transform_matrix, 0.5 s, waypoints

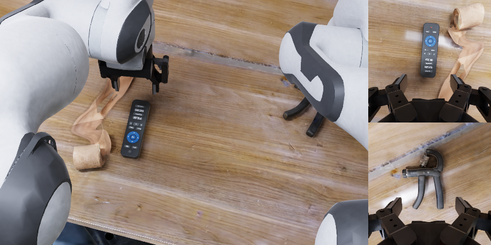R 681 -181 109, 0 1 -100, -40 -92 -1, 85. L 590 201 115, -15 -1 -99, -14 99 1, 70. Camera 117 -14 1043, 41 10 -91, 23 -97 0
right matrix: 0.916 -0.401 0.003 0.681 -0.401 -0.916 0.006 -0.181 0.000 -0.007 -1.000 0.109; gripper: 0.085
left matrix: -0.978 -0.141 -0.151 0.590 -0.141 0.990 -0.011 0.201 0.151 0.011 -0.989 0.115; gripper: 0.070

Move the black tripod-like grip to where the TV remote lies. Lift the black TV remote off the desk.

right matrix: 0.944 -0.329 -0.008 0.689 -0.329 -0.944 -0.003 -0.181 -0.006 0.006 -1.000 0.096
left matrix: -0.982 -0.064 -0.177 0.596 -0.064 0.998 -0.008 0.202 0.177 0.004 -0.984 0.103
